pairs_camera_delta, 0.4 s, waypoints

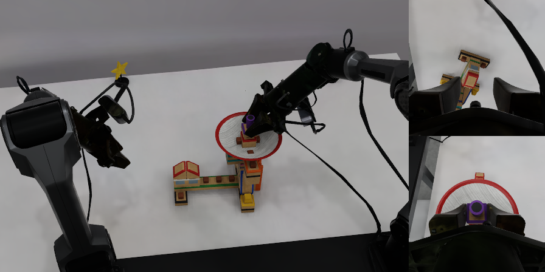R 103 -23 1143, -65 57 50, -12 -73 68, 30. L -188 43 1147, 53 44 73, -43 -59 68, 43. Camera 1047, 0 -68 -73

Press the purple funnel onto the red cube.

R: position x=+1 y=+2 z=+2 rotation rx=-0.1 ry=+0.2 rz=-0.2 grip=-30 | L: position x=+0 y=+0 z=+0 grip=+1
